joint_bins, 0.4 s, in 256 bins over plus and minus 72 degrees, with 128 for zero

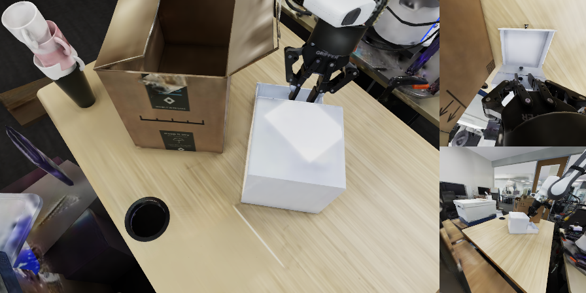R joints 8 -5 -4 -159 14 174 -50, 468 18 148, 33 4 -94, -63 75 -19, 32. Camera 819 174 620, -30 -34 -89, -75 66 0

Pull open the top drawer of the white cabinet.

128 128 128 128 126 128 129 34
